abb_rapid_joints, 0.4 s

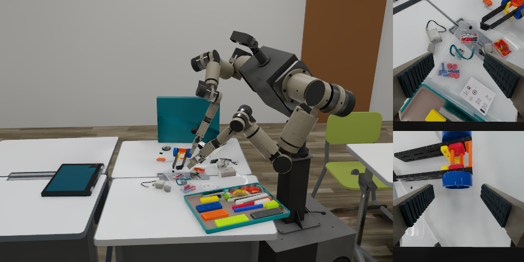R joints -113 -120 -50 65 -58 59 109, 392 -109 62, 35 -21 -91, -51 -86 0, 64. L joints -151 -100 115 -113 -22 98 22, 487 186 125, 35 -59 -73, -86 -51 0, 67. Camera 993 1618 833, -32 -88 -34, -94 34 0
T_ROB_R: MoveAbsJ [-113.0,-120.1,-49.9,64.8,-57.8,58.9,108.5], vmax, fine, tool0;
T_ROB_R: g_MoveTo 64.4;
T_ROB_L: MoveAbsJ [-151.4,-100.1,114.7,-113.3,-22.2,97.9,21.8], vmax, fine, tool0;
T_ROB_L: g_MoveTo 66.8;

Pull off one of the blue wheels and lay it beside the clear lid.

T_ROB_R: MoveAbsJ [-118.4,-118.7,-49.0,62.9,-64.4,59.6,109.6], vmax, fine, tool0;
T_ROB_R: g_MoveTo 66.0;
T_ROB_L: g_MoveTo 66.3;
